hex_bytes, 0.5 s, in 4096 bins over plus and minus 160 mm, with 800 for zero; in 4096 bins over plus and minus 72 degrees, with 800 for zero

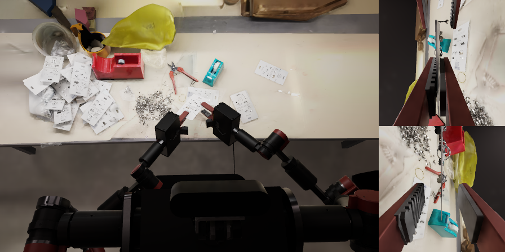R 63 1075 406, -65 35 67, -2 -90 44, 31. L -11 1061 375, 51 37 78, 2 90 -44, 2. Camera 1187, 0 95 30, 100 0 0

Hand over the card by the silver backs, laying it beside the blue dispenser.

7D27FC87C8007F7800FFF8007FC7FF800800800FFF
